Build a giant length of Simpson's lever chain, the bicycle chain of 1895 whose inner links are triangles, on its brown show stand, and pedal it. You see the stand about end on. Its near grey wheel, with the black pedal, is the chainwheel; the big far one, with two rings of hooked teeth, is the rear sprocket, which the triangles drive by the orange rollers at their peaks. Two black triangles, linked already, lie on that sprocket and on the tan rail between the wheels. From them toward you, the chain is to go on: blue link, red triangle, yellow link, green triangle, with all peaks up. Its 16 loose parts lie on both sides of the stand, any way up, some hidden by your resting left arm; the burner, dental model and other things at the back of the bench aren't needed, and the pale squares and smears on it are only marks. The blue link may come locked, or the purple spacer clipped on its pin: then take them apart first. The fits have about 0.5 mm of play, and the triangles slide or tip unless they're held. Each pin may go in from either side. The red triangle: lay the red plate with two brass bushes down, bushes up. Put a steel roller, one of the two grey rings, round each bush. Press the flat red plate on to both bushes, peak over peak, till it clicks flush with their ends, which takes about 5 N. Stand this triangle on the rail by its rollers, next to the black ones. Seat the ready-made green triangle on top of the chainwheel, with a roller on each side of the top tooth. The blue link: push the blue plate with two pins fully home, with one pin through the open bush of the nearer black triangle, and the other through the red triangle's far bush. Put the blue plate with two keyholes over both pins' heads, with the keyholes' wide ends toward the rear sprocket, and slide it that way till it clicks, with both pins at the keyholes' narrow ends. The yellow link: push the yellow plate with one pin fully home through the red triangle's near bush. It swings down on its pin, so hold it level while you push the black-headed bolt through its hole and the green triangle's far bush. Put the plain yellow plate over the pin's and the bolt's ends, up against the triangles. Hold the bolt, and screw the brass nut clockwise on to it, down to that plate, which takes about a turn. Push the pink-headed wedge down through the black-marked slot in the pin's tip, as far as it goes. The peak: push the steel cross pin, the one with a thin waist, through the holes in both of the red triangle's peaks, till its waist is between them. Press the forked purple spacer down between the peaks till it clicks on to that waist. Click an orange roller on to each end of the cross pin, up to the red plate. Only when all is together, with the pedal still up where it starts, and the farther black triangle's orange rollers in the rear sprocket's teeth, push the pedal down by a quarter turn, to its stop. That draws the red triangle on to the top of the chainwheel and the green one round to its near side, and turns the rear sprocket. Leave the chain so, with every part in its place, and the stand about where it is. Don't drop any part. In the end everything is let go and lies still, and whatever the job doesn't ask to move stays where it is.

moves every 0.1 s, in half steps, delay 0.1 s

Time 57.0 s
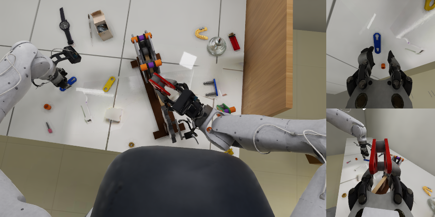C577 R496691314419494558558490581033e598637262 L400747333502600502568500426038e387648261

L488506507496502506500
L496502506
L500500502
hold
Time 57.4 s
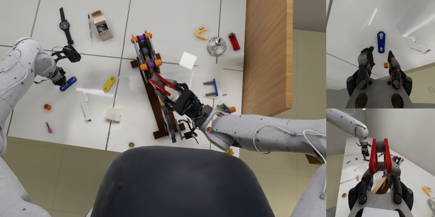C577 R496691314419494558558490581033e598636262 L398748334499600500567500426038e391649264

hold
R500508498492504494490
R502514498483510489490
R502522494469516480490
R502530492459522474490
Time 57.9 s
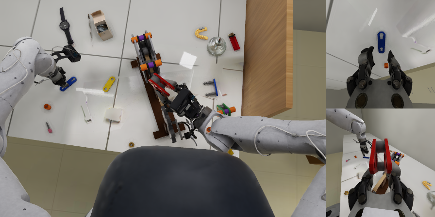C577 R496696314423510564563495577033e599633261 L398748334499600500567500426038e391649264

R501528486456524471490
R499528486456524471490
R497526486455522473490
R495526488455522473490
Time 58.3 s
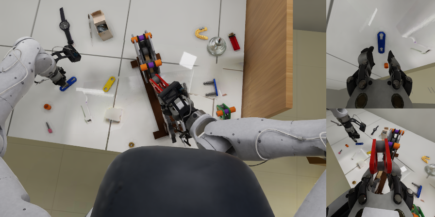C577 R498704311442548567577505563033e596626263 L398748334499600500567500426038e391649264

R497528488456522471490
R495528490458522472490
R496528492458522472490
R494528492456522471490e414460525
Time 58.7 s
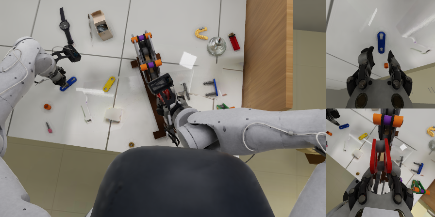C577 R499712308467578552588506546033e586621267 L398748334499600500567500426038e391649264

R496526496459522474490e409456521
R498520502467518474490
R500516502477512481490
R498510502485508487490
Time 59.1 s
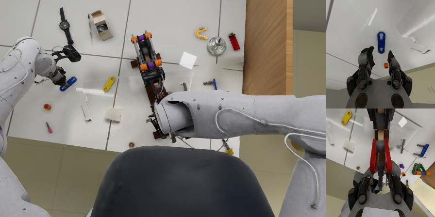C577 R499717306487594533594501533033e573615270 L398748334499600500567500426038e391649264

R502506502492506494490e468480500
R502502504e480482497
R504498506
R502498504
